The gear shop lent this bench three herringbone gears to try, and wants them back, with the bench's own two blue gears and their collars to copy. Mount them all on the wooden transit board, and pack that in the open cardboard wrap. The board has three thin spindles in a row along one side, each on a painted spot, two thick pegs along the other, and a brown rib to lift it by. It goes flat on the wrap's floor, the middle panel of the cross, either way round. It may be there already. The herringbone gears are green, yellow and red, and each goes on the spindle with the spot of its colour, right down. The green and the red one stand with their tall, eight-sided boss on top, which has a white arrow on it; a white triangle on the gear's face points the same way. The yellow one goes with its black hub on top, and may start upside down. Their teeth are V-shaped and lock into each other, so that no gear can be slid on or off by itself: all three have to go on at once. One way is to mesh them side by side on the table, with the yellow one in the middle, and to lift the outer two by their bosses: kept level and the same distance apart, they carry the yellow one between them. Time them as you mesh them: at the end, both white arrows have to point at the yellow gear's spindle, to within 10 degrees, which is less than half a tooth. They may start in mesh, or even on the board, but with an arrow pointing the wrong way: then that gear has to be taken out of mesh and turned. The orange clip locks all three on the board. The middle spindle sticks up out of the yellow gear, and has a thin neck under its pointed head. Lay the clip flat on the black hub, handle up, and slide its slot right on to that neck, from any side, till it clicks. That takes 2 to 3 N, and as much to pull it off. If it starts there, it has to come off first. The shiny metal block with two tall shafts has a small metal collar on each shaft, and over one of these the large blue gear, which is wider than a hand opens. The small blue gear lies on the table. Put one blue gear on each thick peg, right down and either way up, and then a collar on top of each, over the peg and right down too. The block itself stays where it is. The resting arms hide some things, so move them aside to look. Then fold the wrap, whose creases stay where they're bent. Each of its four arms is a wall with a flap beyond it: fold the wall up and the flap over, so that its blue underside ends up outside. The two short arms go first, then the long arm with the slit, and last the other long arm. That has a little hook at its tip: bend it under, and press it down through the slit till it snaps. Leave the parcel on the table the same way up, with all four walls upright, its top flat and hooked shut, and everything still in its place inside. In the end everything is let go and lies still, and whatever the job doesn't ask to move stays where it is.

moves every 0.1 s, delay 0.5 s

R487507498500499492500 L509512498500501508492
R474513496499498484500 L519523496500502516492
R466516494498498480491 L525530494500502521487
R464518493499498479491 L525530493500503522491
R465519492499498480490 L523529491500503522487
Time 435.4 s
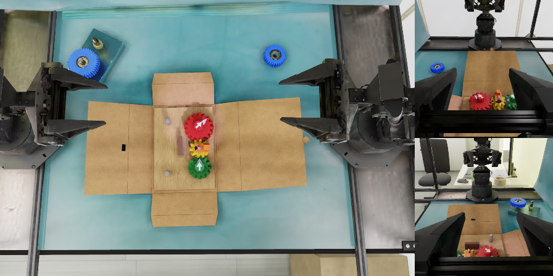C579 R536628286400497503503500600064 L453630288600507504503502400064

R465520491499498480495 L521530491500503522491
R477511494499499488500 L514517493499502513495
R479512494499499488495 L512517493500502513491
R475516493499499485495 L513522492500503515492
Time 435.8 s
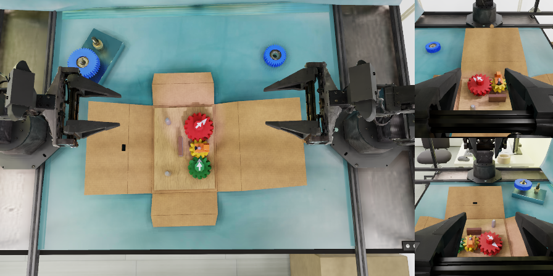C579 R529634285401513501501500600061 L458639287597524503502503400053

R480512494499499489500 L511517493500502512500
R481513493500499488494 L510518492500502512491
R478517492500499486495 L511522492500502515492
R482513494500499489500 L509516493500503511495
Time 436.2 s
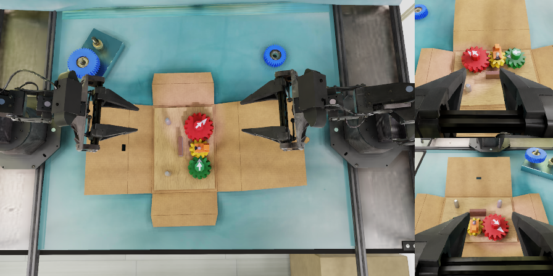C579 R518644282408539499499500600051 L465653285586551501499503400038

R483514493500499489495 L508518493500502512491
R480519492500499487495 L507522492501502515491
R484514492500499490500 L507516493501502512495
R485516492500499489494 L506518492501502512492
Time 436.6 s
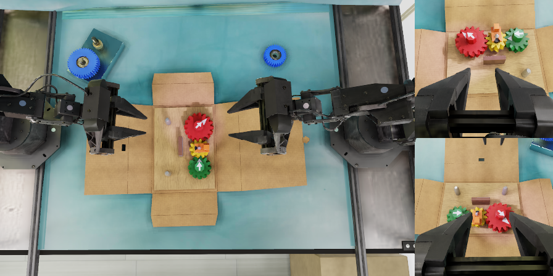C579 R511653280417556498498500600044 L468663284575567499497503400027

R483520492501499487494 L505522492501502514493
R486516494501499489500 L504517493501502512500
R488513494500500490495 L503514494501502511490
R489512495501500491495 L503512495501501509491
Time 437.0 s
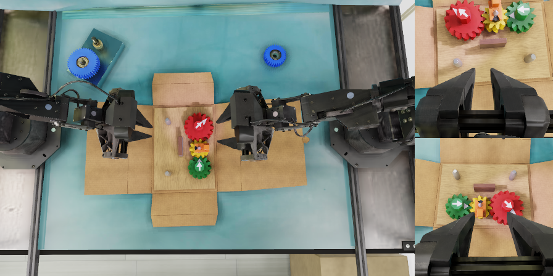C579 R506663277429570497496500600039 L470674282560580499495502400017

R490512495501500492500 L502512495501501509500
R490508495500500494500 L503509495501501507500
R492502497500500497500 L504504496500501504500
R493499498 L505502496
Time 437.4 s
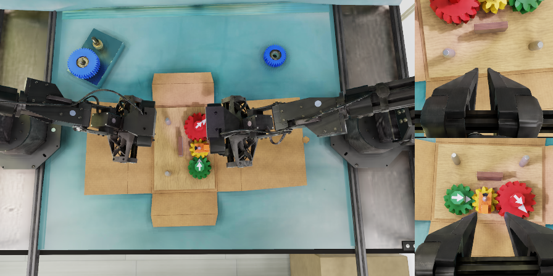C579 R502673275442581497495499600032 L470683281545590499492503400005

R494498499 L505501496
R494498499 L505501497
R495497499499500503500 L504502497
R497499500 L503502497
